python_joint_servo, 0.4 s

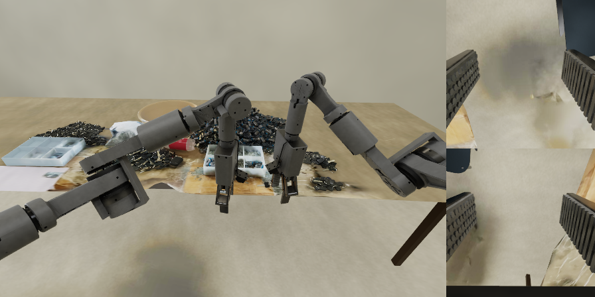R joints -29 80 73 -82 48 125 -53, 529 -174 99, 1 0 -100, 98 19 1, 62. L joints -3 109 -51 -50 -62 109 28, 493 -11 98, -1 -1 -100, -97 22 0, 63. Torso joints 51. Base. Camera 55 -1 574, 83 0 -55, 1 -100 0
right.servo_j([-0.504, 1.392, 1.275, -1.434, 0.844, 2.174, -0.920])
right.gripper.move(0.062)
left.servo_j([-0.053, 1.899, -0.883, -0.870, -1.081, 1.905, 0.494])
left.gripper.move(0.063)
torso.move(0.051)
base.move(0.000, 0.000, 0.000)

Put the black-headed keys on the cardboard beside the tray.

left.gripper.move(0.062)
base.move(0.019, 0.002, 0.000)
